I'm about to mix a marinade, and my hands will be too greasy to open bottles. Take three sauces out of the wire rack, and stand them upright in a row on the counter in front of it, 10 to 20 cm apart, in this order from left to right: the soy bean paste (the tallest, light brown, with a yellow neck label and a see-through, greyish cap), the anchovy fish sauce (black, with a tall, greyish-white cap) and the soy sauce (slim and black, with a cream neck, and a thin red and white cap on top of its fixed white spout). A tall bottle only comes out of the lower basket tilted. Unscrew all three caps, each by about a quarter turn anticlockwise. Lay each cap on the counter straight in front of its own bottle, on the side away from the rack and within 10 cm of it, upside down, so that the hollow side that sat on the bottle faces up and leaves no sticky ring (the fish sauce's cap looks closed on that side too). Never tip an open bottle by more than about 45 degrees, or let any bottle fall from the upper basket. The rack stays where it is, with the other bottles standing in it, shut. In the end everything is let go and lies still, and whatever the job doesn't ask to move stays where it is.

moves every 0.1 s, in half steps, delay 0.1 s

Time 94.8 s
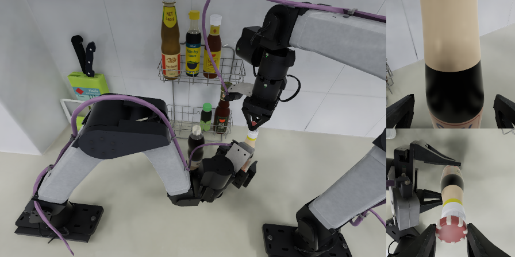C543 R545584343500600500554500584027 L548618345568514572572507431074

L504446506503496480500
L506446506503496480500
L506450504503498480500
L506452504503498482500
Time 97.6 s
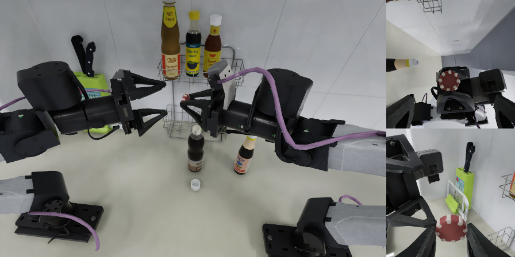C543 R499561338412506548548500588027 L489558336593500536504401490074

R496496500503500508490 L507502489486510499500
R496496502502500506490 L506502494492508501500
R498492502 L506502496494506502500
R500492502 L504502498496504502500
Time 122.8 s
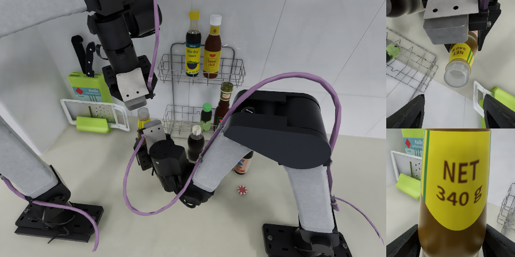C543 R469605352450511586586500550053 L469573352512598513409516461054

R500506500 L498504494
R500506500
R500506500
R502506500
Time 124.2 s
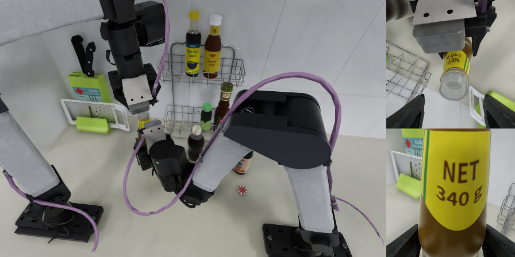C543 R469605352450511586586500550053 L469577352506600507408508461054

R500506500 L502534500491498509500
R502506500 L504524502492498505500
R500504500 L504514502
R500506500 L504504504
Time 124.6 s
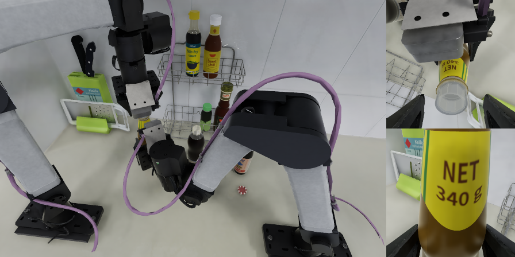C543 R469605352450511586586500550053 L469582351501600503408502461054

R500504500 L504502502
R502506500 L504502502
R502504500 L504502502
R502504500 L504502502
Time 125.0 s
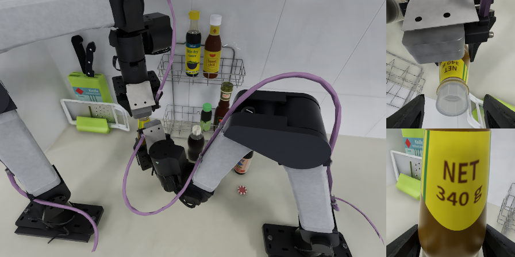C543 R469605352450511586586499550053 L469582351501600502408502461054

R502504500 L504502502
R502504500 L504502502
R502504500
R502504500
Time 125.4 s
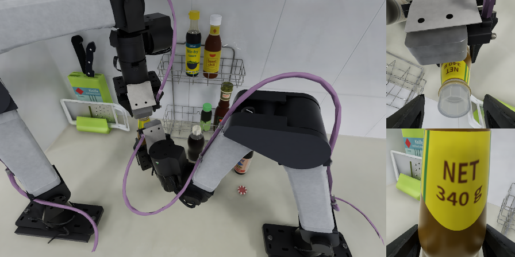C543 R469605352450511586586499550053 L470582351502600502408502461054

R502504500
R502504500
R502504500 L500500500502500500460
R502504500 L500500500500500500460
R502504500 L498500500500500500475
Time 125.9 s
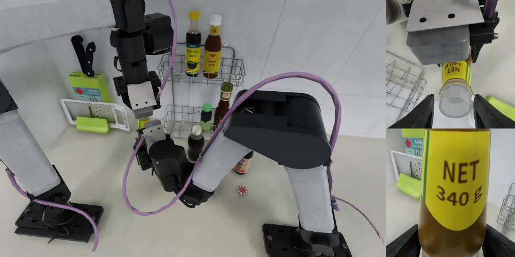C543 R469605352450511586586500550053 L470582352502600502408502461033

R500504498 L500500502500500500483
R500504498 L500500500500500500483
R500504498 L502500500502500500483
R500504498 L500500502500478500490
L500500502500456500490
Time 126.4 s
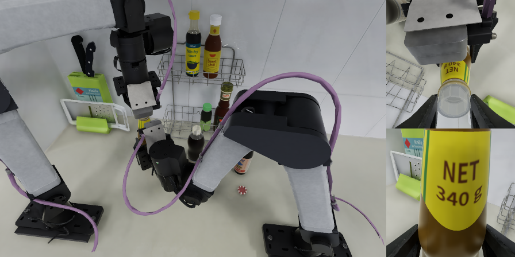C543 R469605352450511586587500550053 L470582351502600502408502461029

L500500502500420500490
L500500500498392500490
L498502502498372500490
L498502502498362500490
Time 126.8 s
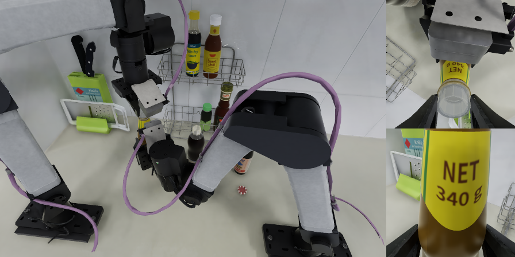C543 R469605352450511586586500550053 L470582351501600502422502438029

L498502502498358500490
L498500500498358500490
L498500500498358500490
L498500500498356500490
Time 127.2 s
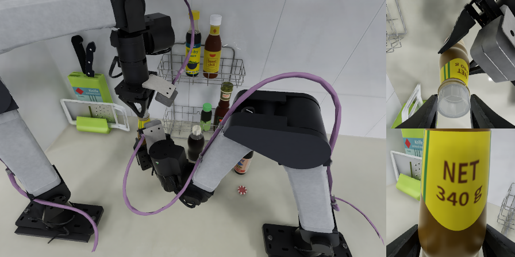C543 R469605352450511586586500550053 L470582351500600502485502401029

L498500500498358500490
L498500500496360498490
L498504500496384500490
L500506500496406500490
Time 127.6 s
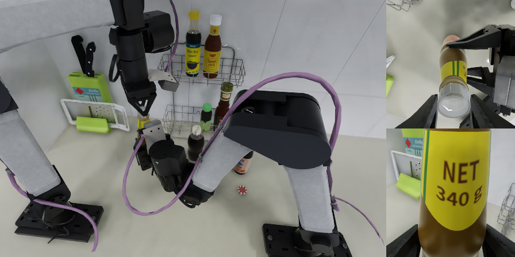C543 R469606352450511586586499550053 L470581351500600502541502409029

L502496498500440496490
L502482498505464492490
L502472500509482487490
L500464500513490485490
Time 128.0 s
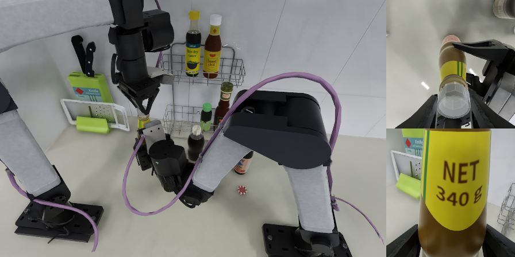C543 R469606352450511586586499550053 L470580351500600502572502431029

L502466502513494485490
L502472500509498489490
L502480502508498493490
L500484504508500495490
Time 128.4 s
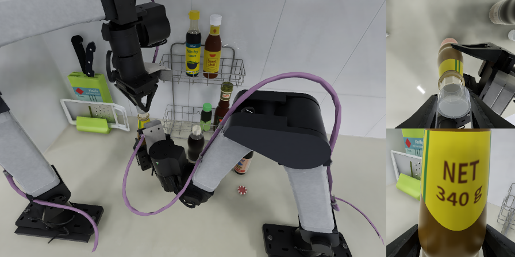C543 R469605352450511586586499550053 L470578351504600505574500433029

L498484506508500495490
L498484506508500495490
L498486504508500495490
L498486502506500498490
L498490504
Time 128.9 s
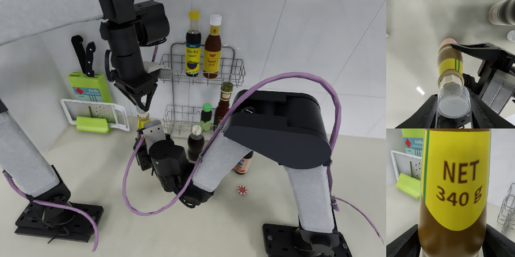C543 R469605352450511586586499550053 L470577351506600506574500433029

L498496504
hold
hold
hold
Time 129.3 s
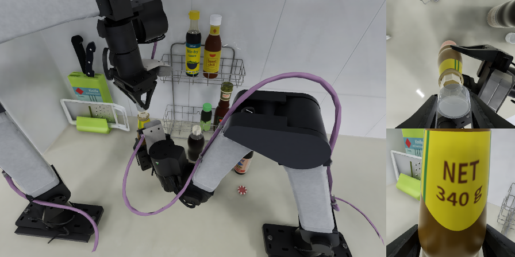C543 R469605352450511586586499550053 L471576351507600507574500433029

R502502500500500498531
R502500500500500498531
R500496502502502500523
R493470509505502512500
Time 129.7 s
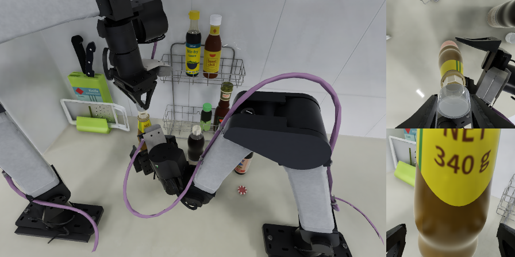C543 R470610351450517585586495552082 L471576351507600507574500433029

R491462509507502516500
R491464509507502514500
R493466509507502514500 L504494500506500494490
R495476508505502510500 L508484499511500487490
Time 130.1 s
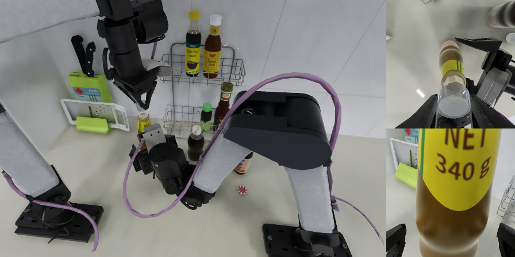C543 R469609351449515585586497552082 L471576351507600507574500433029

R506486494500502504500 L514464495526500472490
R515494479498502498500 L520446493539500459490
R535484452494496494500 L531440488549504447490
R551468424489490491500 L544440491552508438490
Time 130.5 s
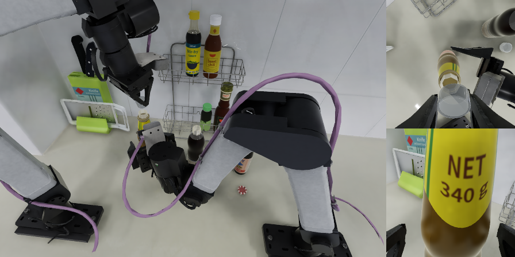C543 R469607350449513585586499552082 L472571349519596520573499432029

R580440414481486509500 L560458494548516435490
R601426419472486528500 L572468497548522433490
R623434428461486543494 L584472496545528429490
R628446431453484551494 L592466490547532427490
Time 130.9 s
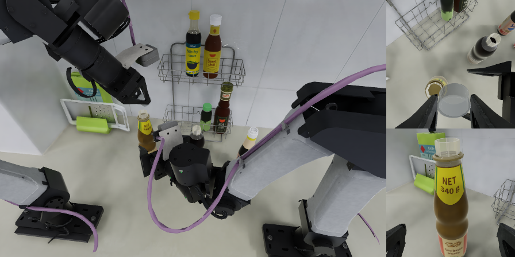C543 R478596338443514581582506557082 L475567346543583537569496428029

R612456438449482553494 L595454488549536423490
R596466443447480552500 L597444483551540420490
R570478461441478548500 L593438482553540418490
R552490474437476542500 L591432476555542418490
